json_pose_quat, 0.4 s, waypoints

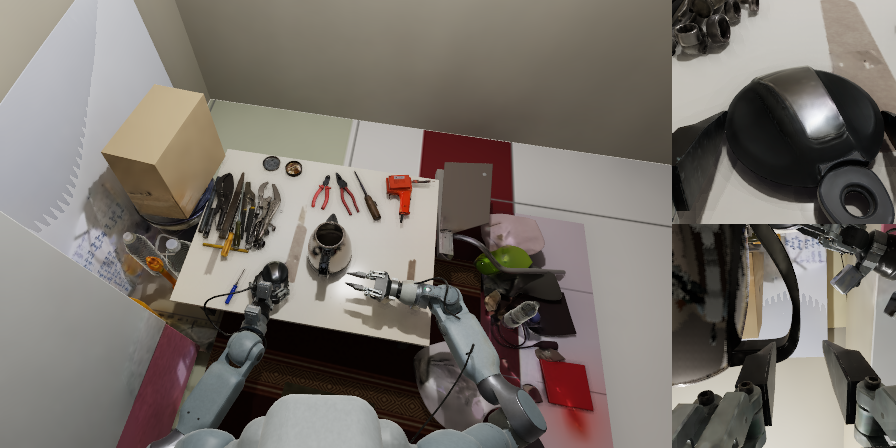R 489 -54 118, 21 98 0, -98 21 2, 31. L 537 196 10, 91 -13 -39, -15 -99 0, 89. Camera 65 -12 1269, 47 0 -88, 3 -100 1
{"right": {"position": [0.489, -0.054, 0.118], "rotation": [0.544, -0.441, 0.554, 0.450], "gripper": 0.031}, "left": {"position": [0.537, 0.196, 0.010], "rotation": [0.040, 0.831, -0.062, 0.551], "gripper": 0.089}}

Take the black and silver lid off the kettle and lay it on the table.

{"right": {"position": [0.493, -0.043, 0.116], "rotation": [0.534, -0.460, 0.539, 0.461], "gripper": 0.030}, "left": {"position": [0.539, 0.200, 0.010], "rotation": [0.036, 0.826, -0.055, 0.560], "gripper": 0.083}}
